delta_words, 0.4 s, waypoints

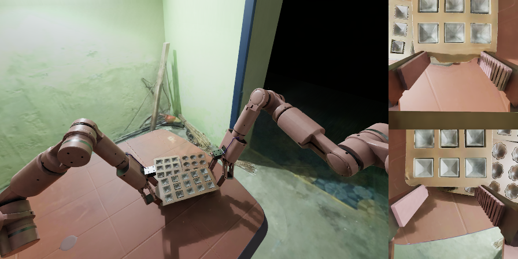R 72 547 460, -37 92 -14, -33 1 94, 69. L -126 548 391, 40 91 13, 31 -1 -95, 70. Base. Camera 618, 0 58 81, 100 0 0

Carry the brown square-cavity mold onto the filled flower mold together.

R right 1 tipaway 0 close 1 L up 1 away 2 tipaway 0 close 1 B500500498
